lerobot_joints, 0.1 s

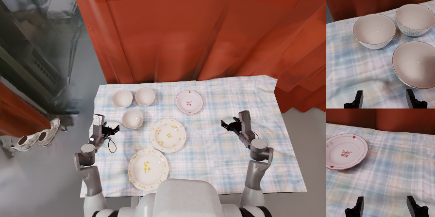R joints -7 20 22 -116 -3 51 42, 471 -333 145, 80 22 -56, 27 -96 -1, 70. L joints 9 19 -20 -118 3 55 -41, 463 333 128, 77 -22 -59, -27 -96 2, 70. Camera 59 51 1141, 45 -1 -90, -2 -100 0
{"right_j1.pos": -7.3, "right_j2.pos": 20.2, "right_j3.pos": 21.8, "right_j4.pos": -116.2, "right_j5.pos": -2.6, "right_j6.pos": 51.0, "right_j7.pos": 41.6, "right_grip.pos": 100, "left_j1.pos": 8.8, "left_j2.pos": 19.3, "left_j3.pos": -19.8, "left_j4.pos": -117.7, "left_j5.pos": 2.6, "left_j6.pos": 55.5, "left_j7.pos": -41.4, "left_grip.pos": 100}

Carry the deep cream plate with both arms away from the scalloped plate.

{"right_j1.pos": -8.2, "right_j2.pos": 17.2, "right_j3.pos": 22.2, "right_j4.pos": -117.0, "right_j5.pos": -2.2, "right_j6.pos": 50.0, "right_j7.pos": 39.9, "right_grip.pos": 43, "left_j1.pos": 10.2, "left_j2.pos": 15.0, "left_j3.pos": -20.3, "left_j4.pos": -119.0, "left_j5.pos": 2.6, "left_j6.pos": 53.2, "left_j7.pos": -38.4, "left_grip.pos": 44}
